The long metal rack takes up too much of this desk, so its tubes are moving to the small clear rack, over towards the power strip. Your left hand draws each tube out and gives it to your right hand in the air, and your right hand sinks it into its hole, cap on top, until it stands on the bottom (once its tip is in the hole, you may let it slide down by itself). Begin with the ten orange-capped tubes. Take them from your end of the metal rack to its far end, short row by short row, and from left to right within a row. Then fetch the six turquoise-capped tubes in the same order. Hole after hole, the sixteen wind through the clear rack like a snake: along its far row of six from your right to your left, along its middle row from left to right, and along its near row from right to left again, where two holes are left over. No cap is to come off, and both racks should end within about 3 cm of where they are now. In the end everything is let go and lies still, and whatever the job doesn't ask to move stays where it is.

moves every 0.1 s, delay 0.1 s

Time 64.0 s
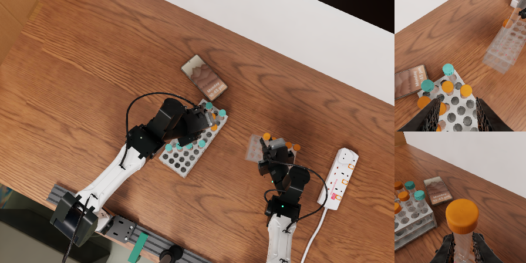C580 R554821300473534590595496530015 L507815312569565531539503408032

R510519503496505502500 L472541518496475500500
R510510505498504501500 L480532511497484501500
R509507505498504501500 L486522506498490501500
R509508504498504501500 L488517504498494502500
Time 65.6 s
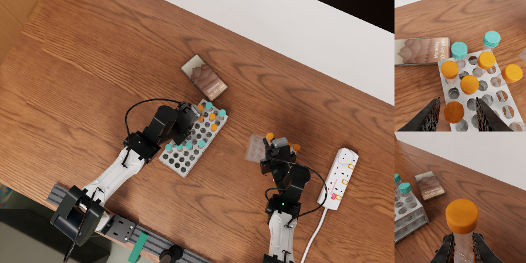C580 R557826301477535591597498526015 L499829318559566547563499422032

hold
hold
R499502500 L500503500
R499505500499500500500 L500506501499500501500
R499510501498499500500 L499512501498500502500
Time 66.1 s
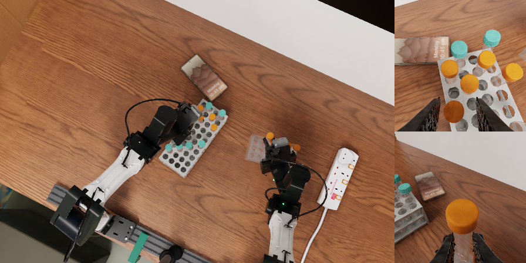C580 R557826301477535591597498526015 L499830318558567546563499422032

R499514501 L499515502497500502500
R499516502497499500500 L500513501498500502500
R499516501 L501510501499501502500
R499513501498498500500 L501505501
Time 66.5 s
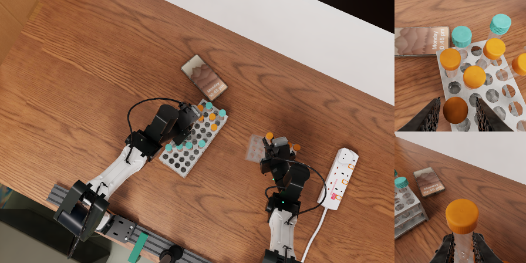C580 R557830301476538590597500526015 L498835318556570544563498423032

R499510501 L502501501
R498506500 L502498501
R498502500 L502497501
R497502499 L502497501
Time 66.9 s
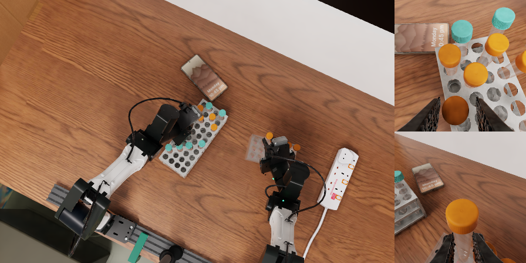C580 R557833302476539589597501526015 L498836318556571543563498423032

R497502499 L502497500
R498502499 L502498500
R497502499 L501498500
R498502499 L501498500
R498502499
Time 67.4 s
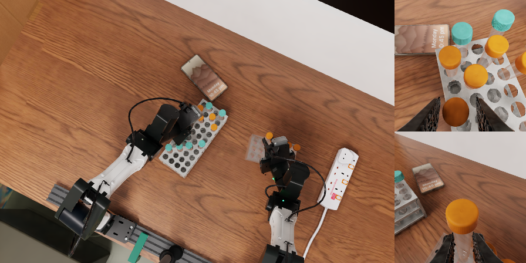C580 R557833302476539589597500526015 L498836318556571544563498422032

R498502499
R499501499
hold
hold
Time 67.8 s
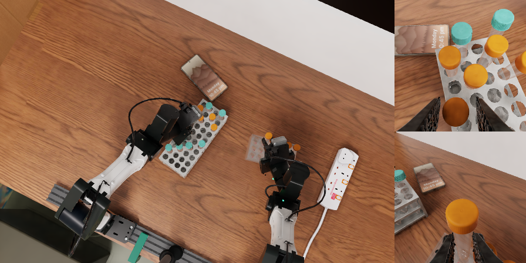C580 R557833302475539589596500527015 L498836318556571544563499422032

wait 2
R500501499500500500524 L501499500500500499495
R500501499500500500524 L501499500500500499495
R500502499499500500513 L500499500500500500492
L500499500500500500492
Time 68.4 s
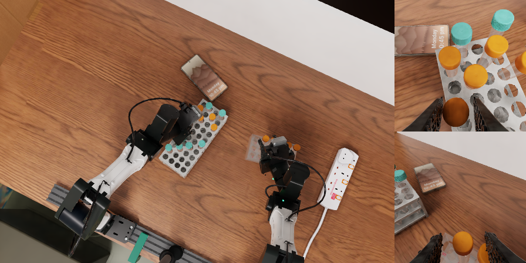C580 R557833302475538589596500528037 L498836319556570544563499422027

L500499500500500500492
L500499500500500500492
L500499500500500500492
L500499500500500500495
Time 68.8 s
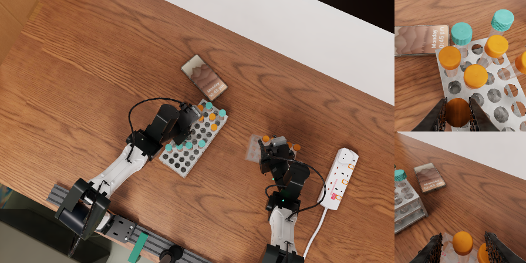C580 R557833302475539589596499528038 L498836319556570544563499422020

L500499500500500500506
R501492502501500500500 L503488503501500499500
R502484504502501500500 L505477506503500497500
R501473502502500500500 L506464506504500497500
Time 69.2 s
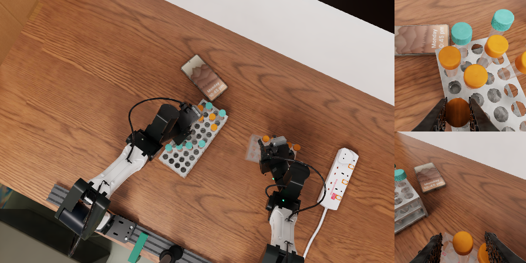C580 R557833302474539588596500528038 L498836318556571543563498422020

R500463500 L506452506504500496500
R497451495504499499500 L505438504505500496500
R495439494506497498500 L505430503506500495500
R491434490508495497500 L503430501506500495500
